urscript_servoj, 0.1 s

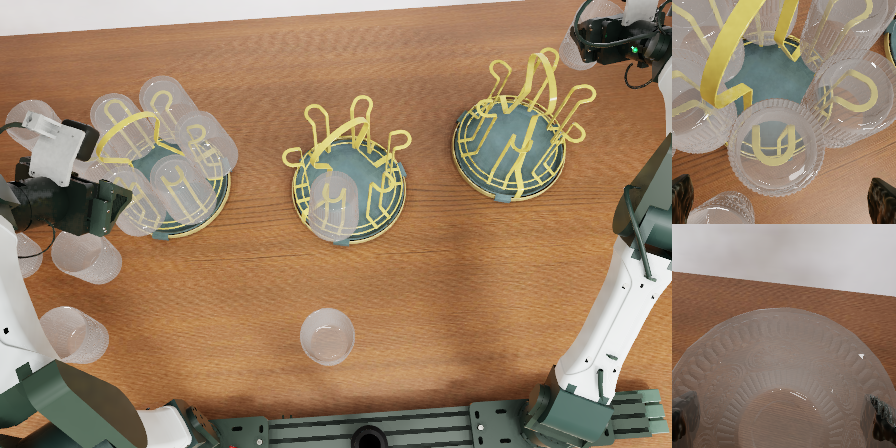R joints -24 143 124 -28 -31 -21, 611 -425 125, 75 22 -62, 21 -97 -10, 77. L joints 30 89 79 -61 30 47, 335 345 216, 50 -30 -81, -40 -91 8, 84. Camera 15 32 903, 34 0 -94, -6 -100 -2
servoj([-0.4194, 2.4983, 2.1576, -0.4817, -0.5371, -0.3669]) # right
rq_move(46) # right
servoj([0.5218, 1.5546, 1.3775, -1.0627, 0.5252, 0.8289]) # left
rq_move(25) # left

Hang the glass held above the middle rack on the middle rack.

servoj([-0.4275, 2.4327, 2.2671, -0.6137, -0.6172, -0.2988]) # right
rq_move(157) # right
servoj([0.5360, 1.5430, 1.4745, -1.1745, 0.6181, 0.7898]) # left
rq_move(22) # left
